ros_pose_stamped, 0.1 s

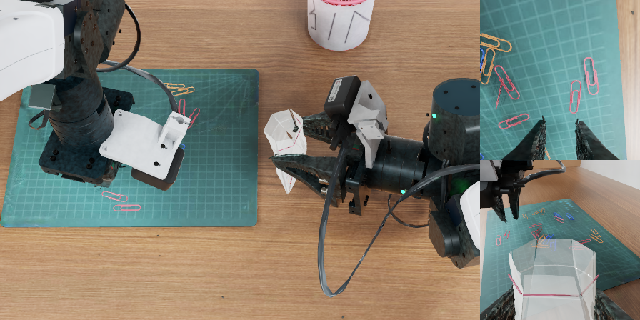R 368 -15 70, 32 93 -19, 94 -33 -2, 48. L 348 190 44, 2 -1 -100, -97 22 -2, 22. Camera -22 7 715, 50 5 -87, 4 -100 -3
right_pose: {position: {x: 0.3679, y: -0.0154, z: 0.0697}, orientation: {x: -0.632, y: -0.440, z: -0.514, w: 0.377}}
right_gripper: {position: 0.0482}
left_pose: {position: {x: 0.3479, y: 0.1897, z: 0.0435}, orientation: {x: -0.624, y: 0.782, z: -0.009, w: 0.003}}
left_gripper: {position: 0.0218}

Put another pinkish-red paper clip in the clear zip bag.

right_gripper: {position: 0.0428}
left_pose: {position: {x: 0.3453, y: 0.1928, z: 0.0420}, orientation: {x: -0.624, y: 0.781, z: -0.005, w: 0.004}}
left_gripper: {position: 0.0224}
